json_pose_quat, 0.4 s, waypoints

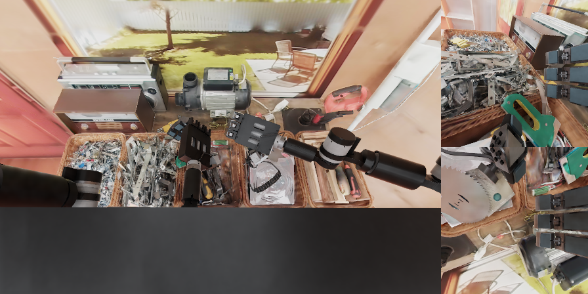R 434 -107 150, 41 -27 -87, -84 -48 -24, 45, tips -111 -63 133, -111 -114 133, -87 -133 133, -64 -153 126. L 381 126 137, -8 64 -76, 85 45 29, 75, tips -112 56 137, -129 138 136, -106 159 136, -81 178 128. Base. Head 0 63. Camera 42 0 864, 45 -1 -89, 0 -100 1
{"right": {"position": [0.434, -0.107, 0.150], "rotation": [0.008, 0.823, -0.509, 0.252], "gripper": 0.045, "thumb": [-0.111, -0.063, 0.133], "index": [-0.111, -0.114, 0.133], "middle": [-0.087, -0.133, 0.133], "ring": [-0.064, -0.153, 0.126]}, "left": {"position": [0.381, 0.126, 0.137], "rotation": [0.200, -0.444, -0.827, -0.280], "gripper": 0.075, "thumb": [-0.112, 0.056, 0.137], "index": [-0.129, 0.138, 0.136], "middle": [-0.106, 0.159, 0.136], "ring": [-0.081, 0.178, 0.128]}, "base": [0.000, 0.000, 0.000], "head": [0.001, 1.100]}

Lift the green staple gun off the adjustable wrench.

{"right": {"position": [0.433, -0.107, 0.150], "rotation": [0.007, 0.823, -0.509, 0.252], "index": [-0.110, -0.114, 0.133]}, "left": {"position": [0.391, 0.133, 0.078], "rotation": [0.189, -0.459, -0.827, -0.265], "gripper": 0.074, "thumb": [-0.112, 0.057, 0.137], "index": [-0.129, 0.137, 0.136], "middle": [-0.106, 0.160, 0.136]}}
